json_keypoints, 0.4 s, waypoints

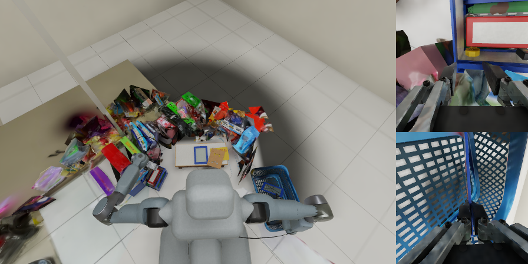R 160 -572 110, 76 -11 -64, 63 -9 77, 4. L 399 397 175, 18 0 -98, -90 41 -17, 40. Camera -85 35 1647, 47 -1 -88, -3 -100 -1
{"right": {"points": [68.4, -559.4, 186.1, 152.3, -571.3, 100.4, 167.4, -573.5, 118.8]}, "left": {"points": [377.0, 397.5, 293.3, 371.7, 409.3, 170.3, 425.7, 384.6, 180.3]}}

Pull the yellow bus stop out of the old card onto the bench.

{"right": {"points": [69.5, -560.9, 186.6, 144.8, -571.6, 90.4, 176.8, -576.2, 129.3]}, "left": {"points": [375.5, 398.0, 257.8, 369.7, 409.9, 134.7, 424.4, 384.9, 144.8]}}
